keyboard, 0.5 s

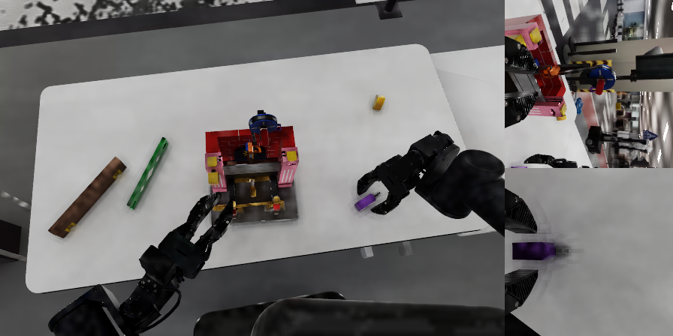R 302 887 255, -21 97 -14, 53 -1 -85, 43. L -60 698 193, 54 17 82, 84 1 -55, 21. Camera 925, 0 93 36, 100 0 0

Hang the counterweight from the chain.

R> a3 f12 s2 e1 x1
